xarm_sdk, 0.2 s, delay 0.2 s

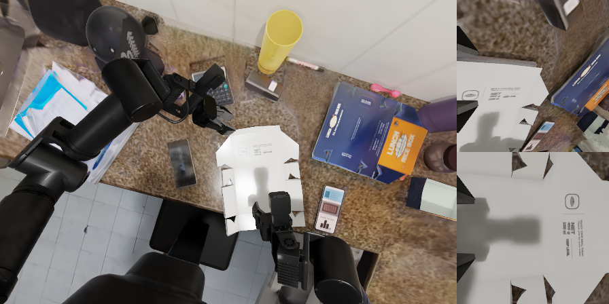R 220 -217 95, 30 12 -95, 39 -92 0, 56. L 432 -28 98, -6 -80 -60, -78 -34 53, 50. Camera 337 -51 724, 1 0 -100, 29 -96 0
right.set_servo_cartesian([219.6, -217.5, 94.9, 179.8, -18.9, 22.9])
right.set_gripper_position(446)
left.set_servo_cartesian([431.7, -28.1, 98.3, 138.9, -36.9, -38.8])
left.set_gripper_position(401)

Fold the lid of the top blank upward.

right.set_servo_cartesian([239.8, -207.2, 45.6, 179.9, -20.1, 22.6])
right.set_gripper_position(441)
left.set_servo_cartesian([431.5, -72.1, 69.4, 138.7, -36.8, -39.0])
left.set_gripper_position(400)
